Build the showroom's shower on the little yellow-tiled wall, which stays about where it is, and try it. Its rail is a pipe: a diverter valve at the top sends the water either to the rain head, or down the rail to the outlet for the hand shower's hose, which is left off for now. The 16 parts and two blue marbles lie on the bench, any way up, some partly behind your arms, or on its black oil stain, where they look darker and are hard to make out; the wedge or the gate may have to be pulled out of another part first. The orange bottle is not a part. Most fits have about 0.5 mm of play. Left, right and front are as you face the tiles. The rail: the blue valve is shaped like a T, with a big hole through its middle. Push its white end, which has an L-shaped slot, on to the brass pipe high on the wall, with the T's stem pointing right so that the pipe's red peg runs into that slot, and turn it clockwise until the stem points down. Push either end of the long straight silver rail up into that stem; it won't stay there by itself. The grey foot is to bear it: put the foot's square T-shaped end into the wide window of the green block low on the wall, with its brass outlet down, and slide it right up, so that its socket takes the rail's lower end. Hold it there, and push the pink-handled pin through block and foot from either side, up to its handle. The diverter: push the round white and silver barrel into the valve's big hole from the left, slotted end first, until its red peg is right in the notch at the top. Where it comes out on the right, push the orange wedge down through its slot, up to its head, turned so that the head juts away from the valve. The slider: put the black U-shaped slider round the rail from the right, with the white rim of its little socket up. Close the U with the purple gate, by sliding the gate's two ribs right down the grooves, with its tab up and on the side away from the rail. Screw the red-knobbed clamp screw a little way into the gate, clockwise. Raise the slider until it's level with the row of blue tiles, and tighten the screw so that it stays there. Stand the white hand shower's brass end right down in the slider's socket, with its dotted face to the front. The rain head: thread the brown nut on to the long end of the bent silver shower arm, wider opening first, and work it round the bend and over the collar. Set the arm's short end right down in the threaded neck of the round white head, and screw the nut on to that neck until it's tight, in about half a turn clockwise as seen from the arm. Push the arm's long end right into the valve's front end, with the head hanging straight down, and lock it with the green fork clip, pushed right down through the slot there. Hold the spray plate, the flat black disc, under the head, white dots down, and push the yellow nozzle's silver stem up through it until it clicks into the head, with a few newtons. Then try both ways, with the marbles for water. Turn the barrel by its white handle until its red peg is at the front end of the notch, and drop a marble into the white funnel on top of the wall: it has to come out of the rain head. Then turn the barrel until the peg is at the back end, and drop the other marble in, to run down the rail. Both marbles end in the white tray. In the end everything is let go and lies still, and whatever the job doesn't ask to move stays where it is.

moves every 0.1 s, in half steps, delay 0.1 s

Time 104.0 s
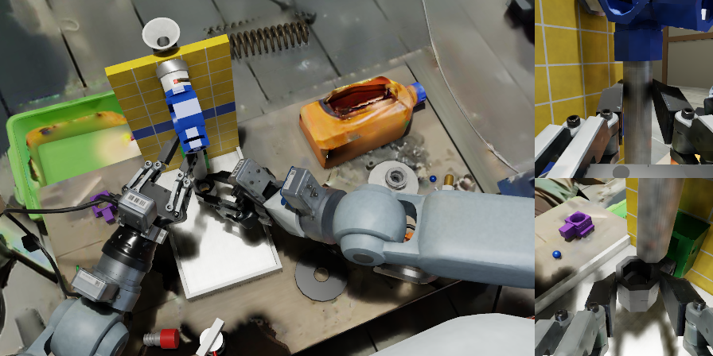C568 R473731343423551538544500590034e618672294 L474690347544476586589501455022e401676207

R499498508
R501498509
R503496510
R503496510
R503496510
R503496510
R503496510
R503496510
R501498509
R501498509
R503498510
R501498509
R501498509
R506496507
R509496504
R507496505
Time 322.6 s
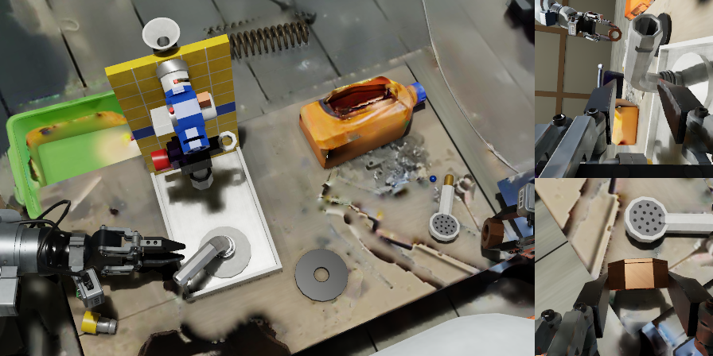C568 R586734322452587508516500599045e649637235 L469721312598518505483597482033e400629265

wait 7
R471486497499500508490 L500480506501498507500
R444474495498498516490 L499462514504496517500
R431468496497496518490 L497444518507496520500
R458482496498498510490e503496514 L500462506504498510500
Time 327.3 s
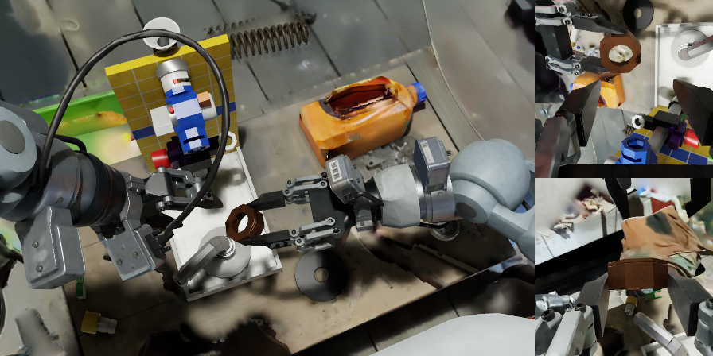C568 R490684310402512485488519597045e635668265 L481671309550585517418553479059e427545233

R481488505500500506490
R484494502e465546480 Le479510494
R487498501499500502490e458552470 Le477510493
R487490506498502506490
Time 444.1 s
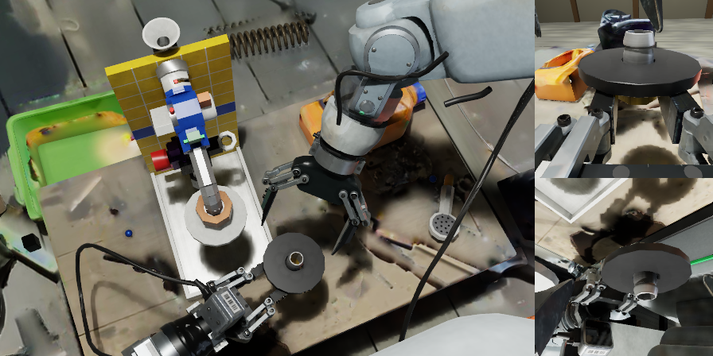C568 R509704309465576445592515464101e598588325 L509711305579513560560506420030e391661204

L480542496493496508490
L480542496493498508490
L483540495493498508490
L480540496493498508490
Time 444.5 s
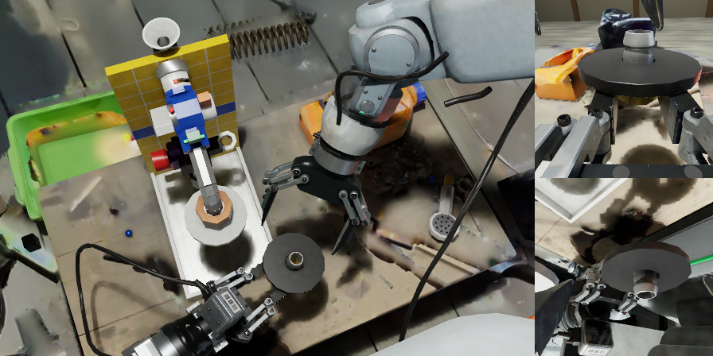C568 R509704309465576445592515464101e598588325 L509712305579513560560506420030e391661204

L480540496493498506490
L480540496493496506490
L479542498493496508490
L480542496493498508490
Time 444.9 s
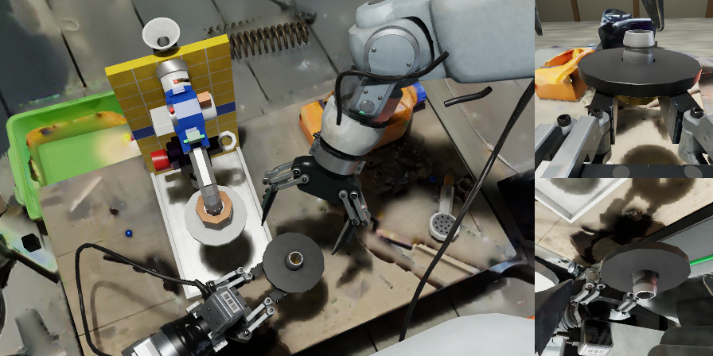C568 R509704309465576445592515464101e598588325 L509712305579513560560506420030e391661204

L483540495493498508490
L482538497493496506490
L480538496493496506490
L483538495493498506490
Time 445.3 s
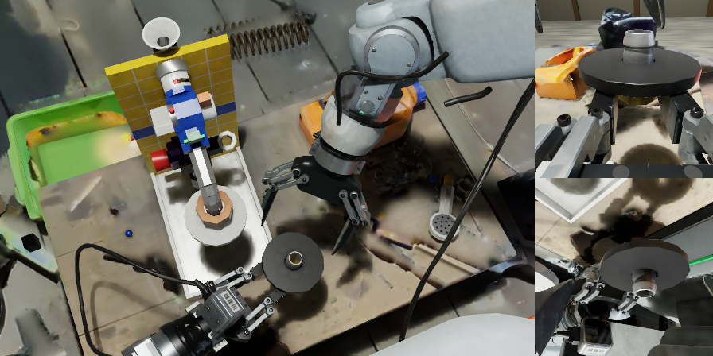C568 R509704309465576445592515464101e598588325 L509712305578513561560506421030e391661204

L483540495493498508490
L483540495493498508490
L482538497493498506490
L480538496493498506490
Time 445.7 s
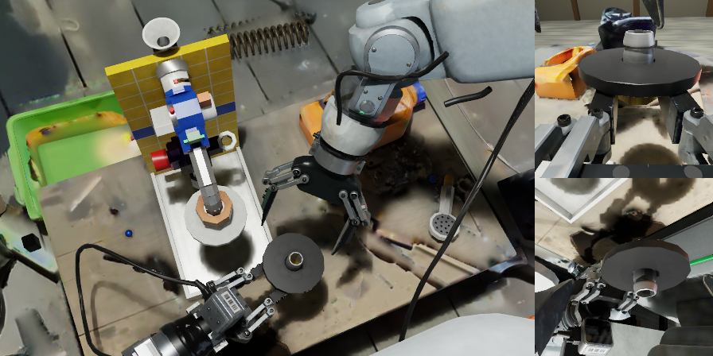C568 R509704309465576445592515464101e598588325 L509712305579513560560506420030e391662204

L480540496493498508490
L479540498493496508490
L479540498493496508490
L482540497493498506490
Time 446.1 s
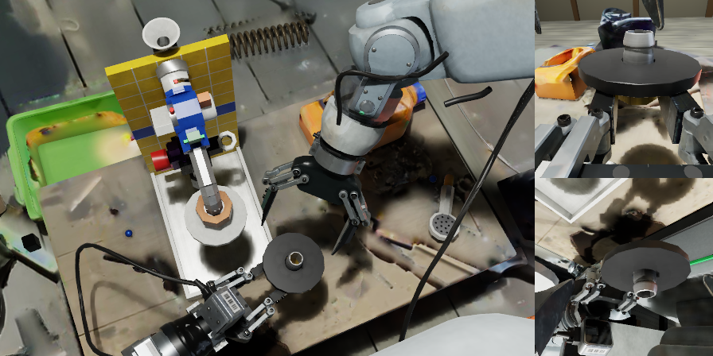C568 R509704309465576445592515464101e598588325 L509712305579513560560506420030e391661204

L481540494493498506490
L480540496493496508490
L480540496493496508490
L483540495493498506490
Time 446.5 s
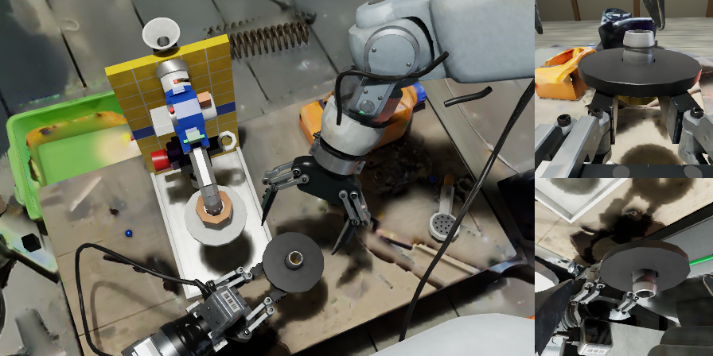C568 R509704309465576445592515464101e598588325 L509712305578513561560506420030e391661204

L481540494493498506490
L480542496493498508490
L481542494493498508490
L480542496493496508490
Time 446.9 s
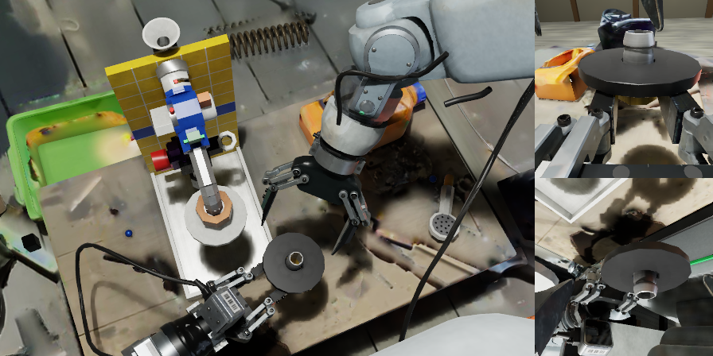C568 R509704309465576445592515464101e598588325 L509712305579513560560506420030e391661204

L480540496493496508490
L481540494493498508490
L481540494493498506490
L480540496493498506490
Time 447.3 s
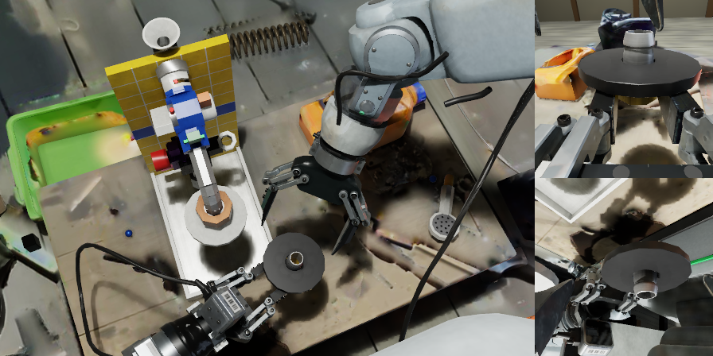C568 R509704309465576445592515464101e598588325 L509711305579513560560506420030e391661204

L480542496493496508490
L480542496493496508490
L483540495491498507490
L481540494491498507490
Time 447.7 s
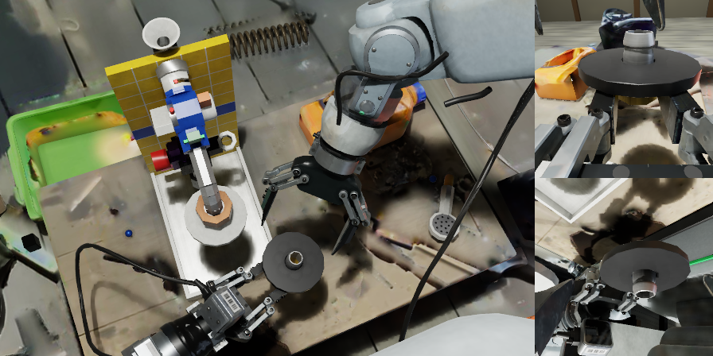C568 R509704309465576445592515464101e598588325 L509712305578513561560506420030e391661204

L480538496493498506490
L480540496493498506490
L479542498493496508490
L479540498493496508490
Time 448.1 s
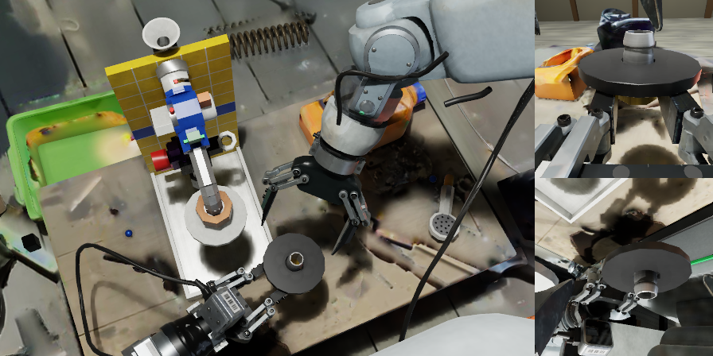C568 R509704309465576445592515464101e598588325 L509712305579513560560505420030e391661204

L480538496493498506490
L483538495493498506490
L480542496493496508490
L479542498493496508490
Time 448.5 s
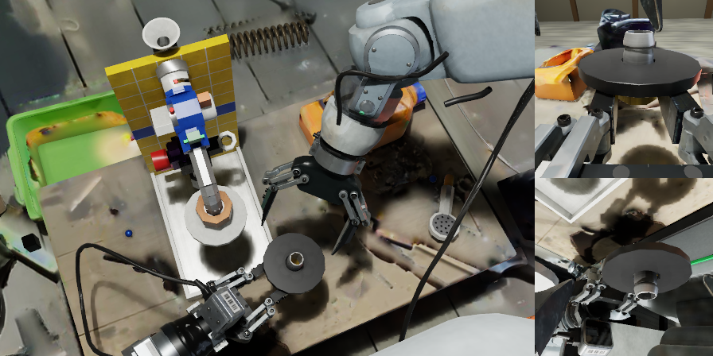C568 R509704309465576445592515464101e598588325 L509712305579513560560505420030e391661204

L481540494493498508490
L483540495493498508490
L483540495493498506490
L480538496493498506490
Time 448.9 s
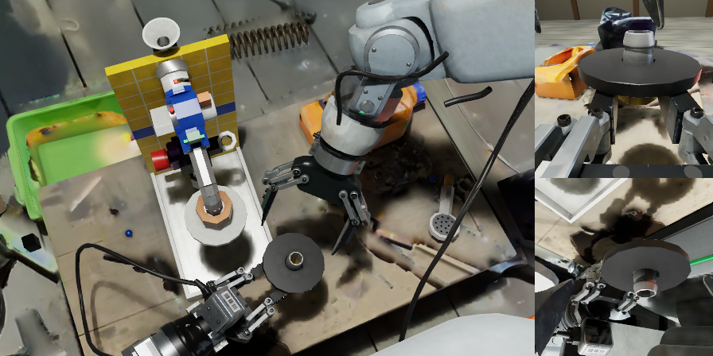C568 R509704309465576445592515464101e598588325 L509712305579514560560505420030e391661204

L480540496493498508490
L480542496493496508490
L480540496493496508490
L483540495493498506490
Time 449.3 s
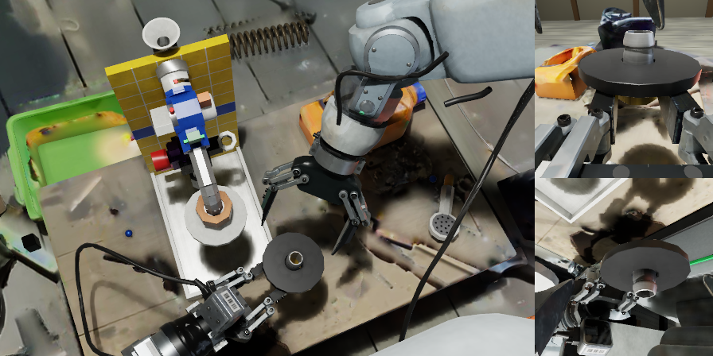C568 R509704309465576445592515464101e598588325 L509712305579514560560505420030e391661204

L481540494493498506490
L480542496493498508490
L480540496493496508490
L480540496493496508490
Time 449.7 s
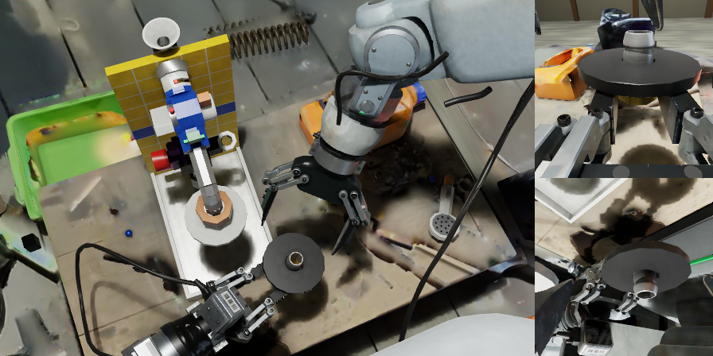C568 R509704309465576445592515464101e598588325 L509712305579513560560505420030e391661204

L483540495493498506490
L481542494493498508490
L480542496493498508490
L480540496493498508490
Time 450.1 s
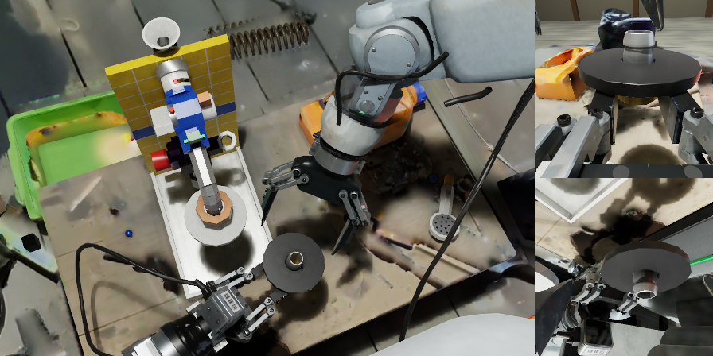C568 R509704309465576445592515464101e598588325 L509712305579513560560505420030e391661204

L480540496493496506490
L480540496493496506490
L480540496493498508490
L480540496493498508490
